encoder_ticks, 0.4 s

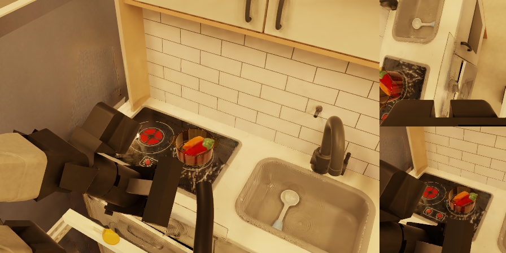R joints -9 50 17 -22 16 69, 217 -38 129, 51 -35 -79, -86 -22 -46, 0. Camera -87 -303 667, 64 37 -67, 50 -87 0
1951,2615,2246,1795,2225,2835,0

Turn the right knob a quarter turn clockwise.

1836,2822,2177,2084,2164,2727,0
